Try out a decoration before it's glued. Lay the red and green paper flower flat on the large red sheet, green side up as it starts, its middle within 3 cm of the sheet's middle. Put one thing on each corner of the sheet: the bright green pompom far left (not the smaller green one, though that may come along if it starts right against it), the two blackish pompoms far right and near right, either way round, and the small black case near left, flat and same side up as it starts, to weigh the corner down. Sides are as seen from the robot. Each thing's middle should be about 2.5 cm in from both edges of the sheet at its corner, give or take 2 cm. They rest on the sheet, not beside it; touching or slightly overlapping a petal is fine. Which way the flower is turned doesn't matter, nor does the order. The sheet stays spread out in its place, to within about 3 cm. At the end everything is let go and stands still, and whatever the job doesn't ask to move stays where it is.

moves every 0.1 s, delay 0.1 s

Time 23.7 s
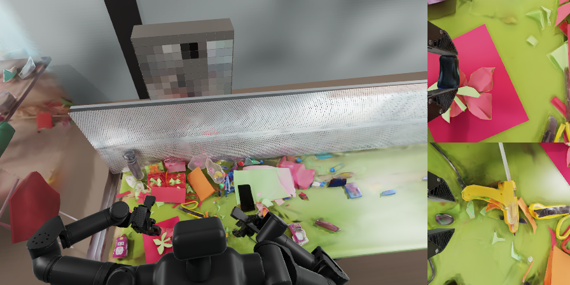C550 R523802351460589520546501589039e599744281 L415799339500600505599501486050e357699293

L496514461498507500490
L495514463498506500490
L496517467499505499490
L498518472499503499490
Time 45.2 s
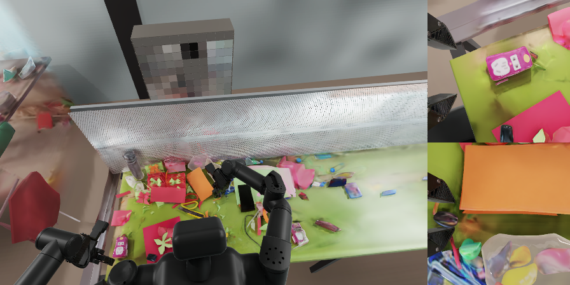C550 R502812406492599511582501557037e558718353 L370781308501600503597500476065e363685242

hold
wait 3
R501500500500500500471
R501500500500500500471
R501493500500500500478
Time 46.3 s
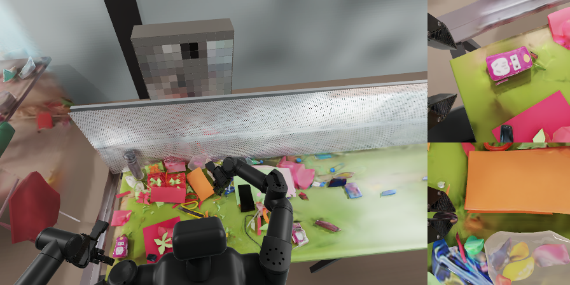C550 R502802406492599511583501556010e560715354 L370781308501600503597500476065e363685242

R500491502
hold
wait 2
R495496496500498500500
R490492493500496501500
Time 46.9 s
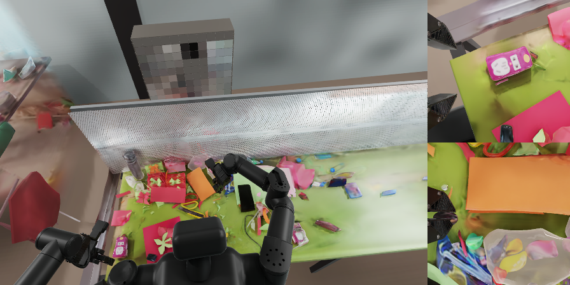C550 R502801406492599511582500557010e561713354 L370781308501600503597500476065e363685242

R474479485502492502500
R463468478503489503500
R461471478503489504500
R467480482503491503500
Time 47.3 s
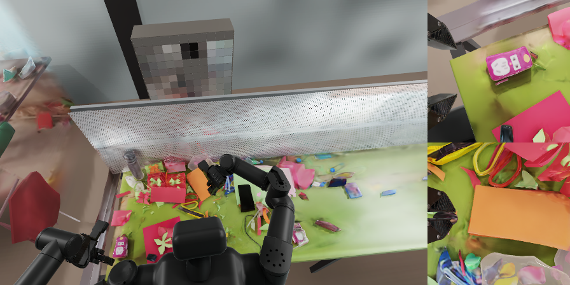C550 R491791398487598512574501567010e560712354 L370781308501600503597500476065e363685242

R471486483502492503500
R469495482502492503500
R468503482503492503500e490502502
R468509479502492502500e488505502
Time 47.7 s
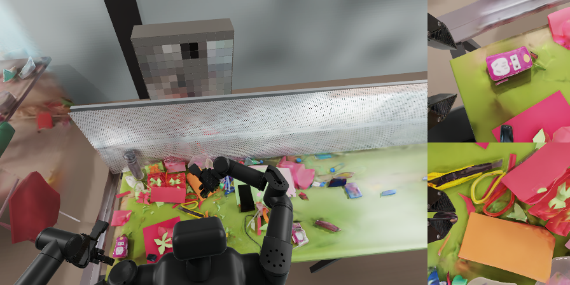C550 R479789391482597514567502574009e557712355 L370781308501600503597500476065e363685242

R470510479501491501500
R469510480501492502500
R469511478501492502500
R469512478501492503500
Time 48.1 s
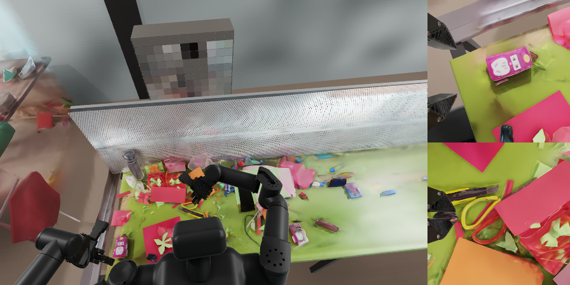C550 R466793383477596514557501582009e551715355 L370781308501600503597500476065e363685242

R468511477501492503500
R469511478501492502500
R469511478502492502500
R469511478502492502500
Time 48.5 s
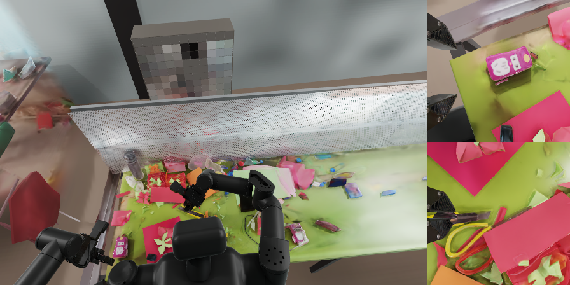C550 R456797376473595515549500587009e545719355 L370781308501600503597500476065e363685242

R469512477501492502500
R473515480500494502500
R479518484500497501500
R484517487500498501500
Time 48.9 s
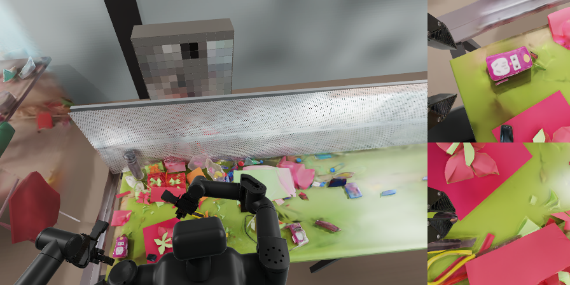C550 R445803369470594514541500591009e538723353 L370781308501600503597500476065e363685242

R486514489
R489511492500498500500
R493507494
R496507496
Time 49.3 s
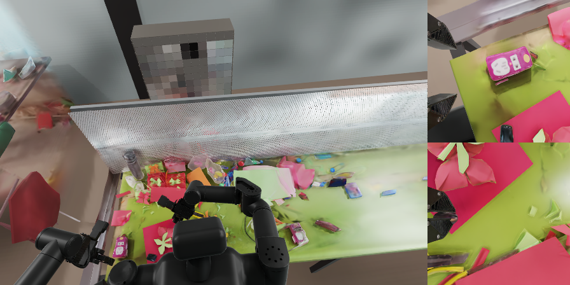C550 R441806366469594513539500592009e535725352 L370781308501600503597500476065e363685242

R497508498
R497509497
R497508497
R497508497
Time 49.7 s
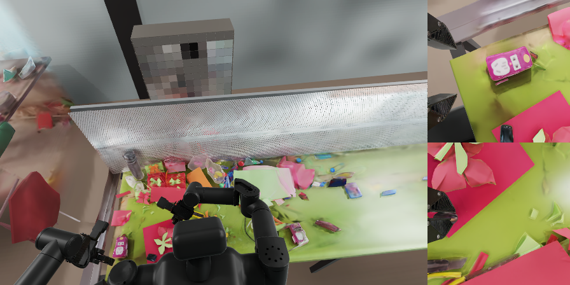C550 R440809366469594513539500592009e534726352 L370781308501600503597500476065e363685242

R498506497
R498505497
R499505498
R499503499499500500531
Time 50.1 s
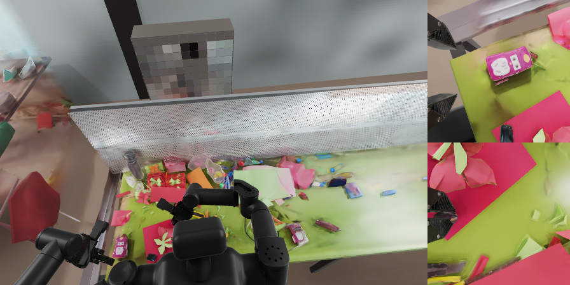C550 R440811365469594513539500592009e534727351 L370781308501600503597500476065e363685242

R499502499499500500531
R499501499500500500524
R499500499500500500509
hold
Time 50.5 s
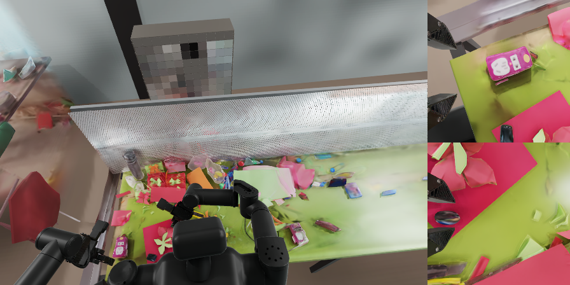C550 R440811365469594513540500592038e533727351 L370781308501600503597500476065e363685242

hold
hold
hold
hold
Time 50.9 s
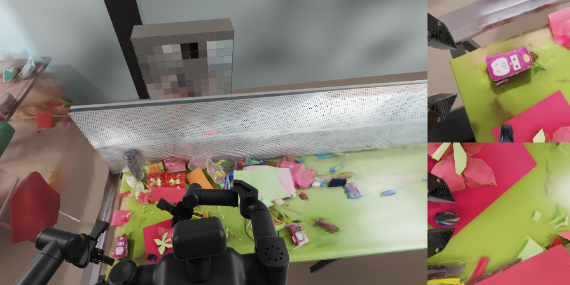C550 R440811364470594512540501592038e534726352 L370781308501600503597500476065e363685242

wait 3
R500484500
R500468500
R504468508502501501500
R510480514502502502500
R524478522502504502500
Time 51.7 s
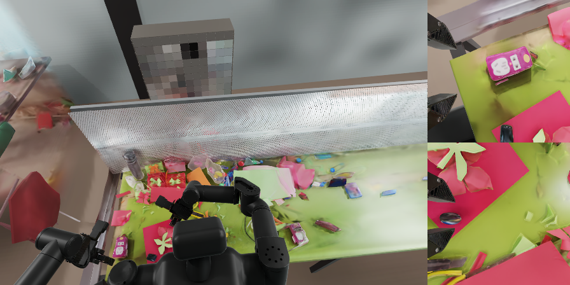C550 R441802366469594513541501591038e537723353 L370781308501600503597500476065e363685242

R533468529502506502500
R533470532503507502500
R529478528503506502500
R526484522502505502500
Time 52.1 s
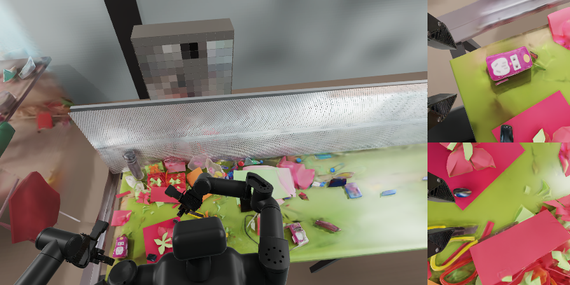C550 R453792376468593518548500588038e548720354 L370781308501600503597500476065e363685242

R527491523502504502500
R528498524501504502500
R529503524501505501500
R529505523501505501500
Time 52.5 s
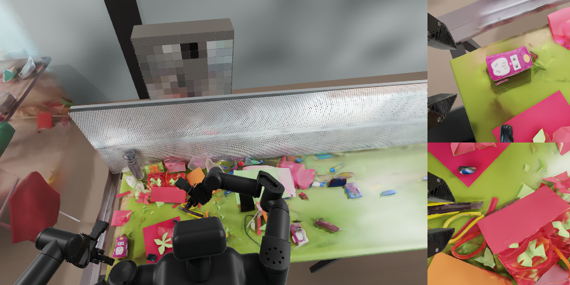C550 R464791386467592522554500584038e558719353 L370781308501600503597500476065e363685242

R529505523501505502500e522507491
R529504523502505502500e521507490
R529505521501505502500
R529505522501504501500
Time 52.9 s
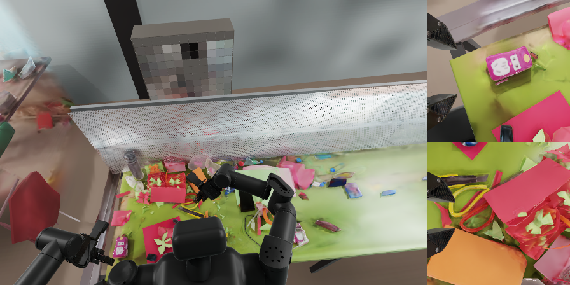C550 R474793394466590525559500581038e566720350 L370781308501600503597500476065e363685242

R529505523501505501500
R529505524501505502500
R530505524501505502500
R531505524502505501500
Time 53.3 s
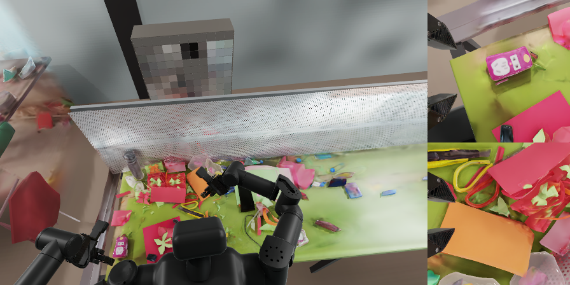C550 R487795405465589529564500577038e573720347 L370781308501600503597500476065e363685242

R530505523502505501500e513504491
R530506523501505501500e511504492
R527506520500505501500
R518503514501503501500
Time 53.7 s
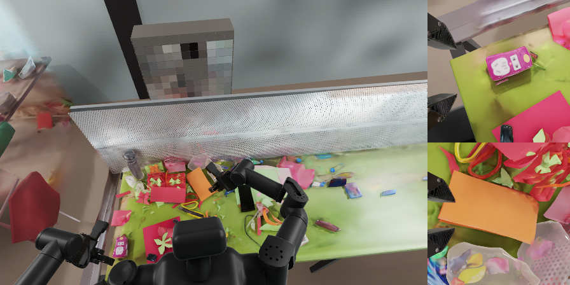C550 R496797413466588532568500573038e577720345 L370781308501600503597500476065e363685242

R515502511501503501500
R515502511
R515503511501502500500
R513501510501502500500
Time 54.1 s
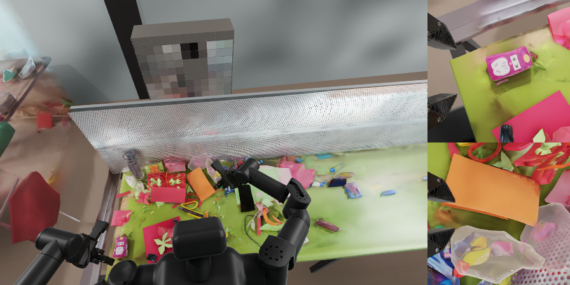C550 R501798417465587534570500571038e579720344 L370781308501600503597500476065e363685242

R510501508
R509501506500502500500
R507500506
R507499506
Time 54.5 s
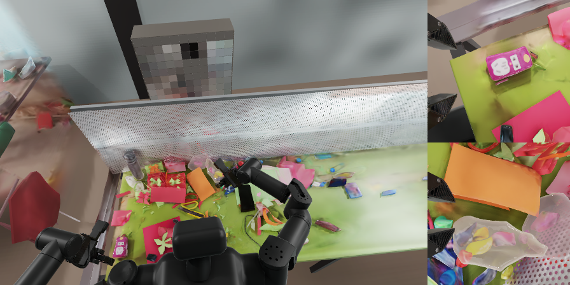C550 R504799419466587534571501570038e580720343 L370781308501600503597500476065e363685242

R507499506501501501500
R508499507
R506500504
R503501502
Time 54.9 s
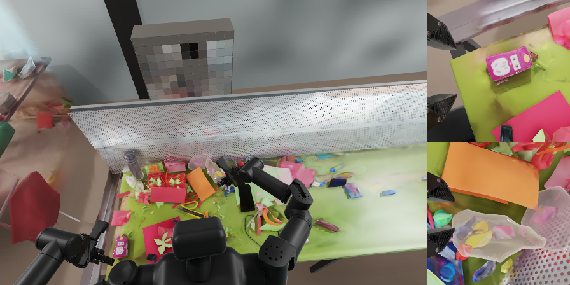C550 R506799421465587535572501569038e581720343 L370781308501600503597500476065e363685242

R502500501
hold
hold
hold
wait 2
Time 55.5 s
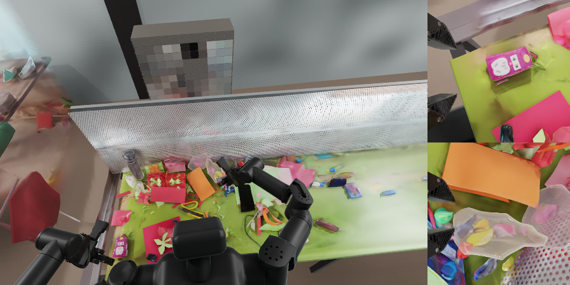C550 R506799422465587536572500569038e581720343 L370781308501600503597500476065e363685242

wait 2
R500513500
R500526500
R500530497
R499525496
R499515498
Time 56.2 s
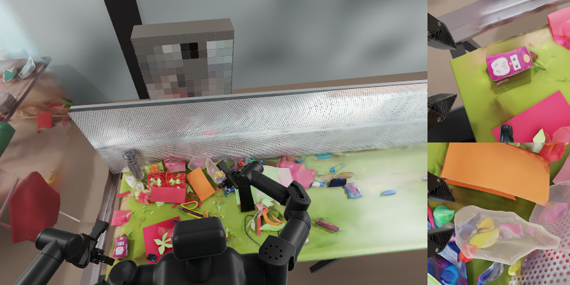C550 R506808422465587536572500569038e580723342 L370781308501600503597500476065e363685242

R500511498
R499505499500500500470
R499503499500500500470
R499501499500500500477
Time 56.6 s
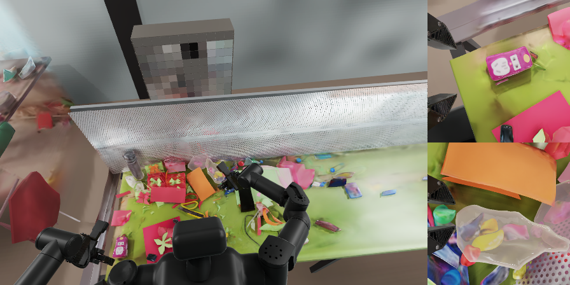C550 R507810422465587536572500569016e579724342 L370781308501600503597500476065e363685242

R499501499500500500492
hold
hold
hold
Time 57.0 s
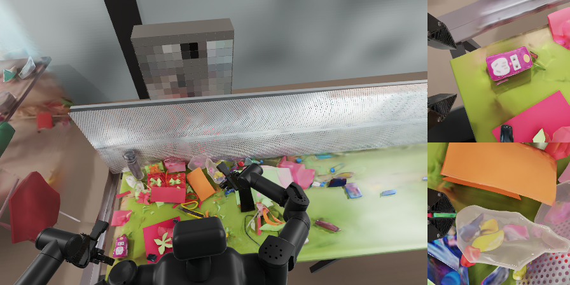C550 R507810421465587536572500569006e580724342 L370781308501600503597500476065e363685242

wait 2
R500493499
R500486499
R501472502
R501462505
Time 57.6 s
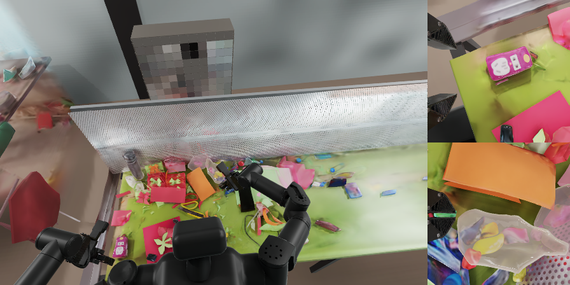C550 R506806420465587535572501569006e580723342 L370781308501600503597500476065e363685242

R501472506e502495501
R502487505e500501500
hold
hold
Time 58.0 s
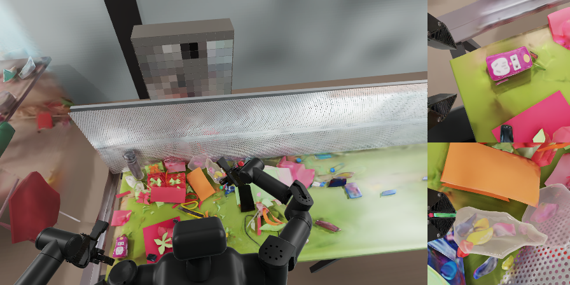C550 R506799421465587536572500569006e581721342 L370781308501600503597500476065e363685242

hold
hold
R488490493501499501500
R476480486502497502500
R465470479502495504500
